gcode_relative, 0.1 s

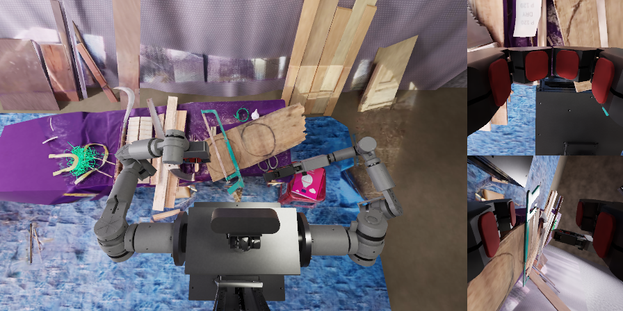R 285 -146 142, -22 92 -31, -30 24 92, 106. L 367 223 106, 8 -1 -100, 0 -100 1, 1. Camera 31 31 1295, 29 0 -96, 1 -100 1

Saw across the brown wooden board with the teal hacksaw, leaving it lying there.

T1 G91 G1 X-2.0 Y16.0 Z-11.1 A-0.1 B3.1 C0.1 S106.0
T2 G91 G1 X0.2 Y-5.7 Z-3.7 A0.0 B0.0 C0.0 S0.0
